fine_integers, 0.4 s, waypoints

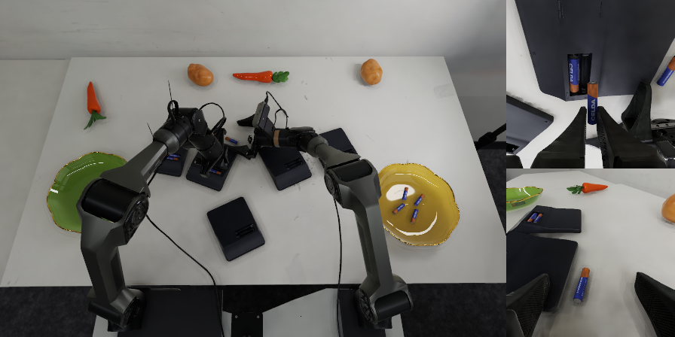R 490 39 22, 24 91 -34, 97 -26 -2, 94. L 373 77 64, -4 -29 -96, 95 -32 5, 9. Camera 5 -5 857, 41 -1 -91, -1 -100 0
49011,3896,2222,-16845,-12745,-11717,9353,37347,7707,6368,23701,16926,-3054,917

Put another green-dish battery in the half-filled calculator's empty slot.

48857,3753,1368,-17031,-12821,-11577,9356,37698,7606,6557,23391,17125,-3151,0
